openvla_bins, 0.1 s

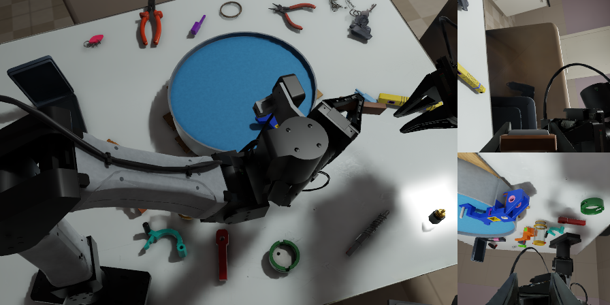R 268 -50 619, -66 39 64, 17 91 -38, 24. L 181 -69 611, 65 -61 45, 22 -42 -88, 26. Camera 737, -7 -47 -88

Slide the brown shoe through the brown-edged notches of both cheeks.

128 128 128 128 128 128 60 130 130 129 129 128 127 35
